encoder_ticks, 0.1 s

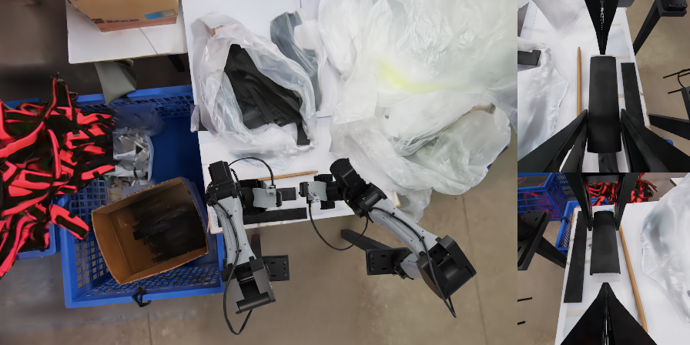R joints 36 95 47 -8 -39 -41, 235 72 836, -2 77 -64, 100 1 -2, 0. L joints 15 92 54 -64 39 108, 234 183 846, 0 -64 -77, -100 -1 1, 44. Camera 258 215 2019, 4 -1 -100, -6 -100 1
2459,3134,2586,1961,1605,1576,0,2216,3090,2660,1316,2486,3281,44

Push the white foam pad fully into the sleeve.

2479,3151,2620,1947,1619,1594,0,2216,3090,2660,1316,2486,3281,32
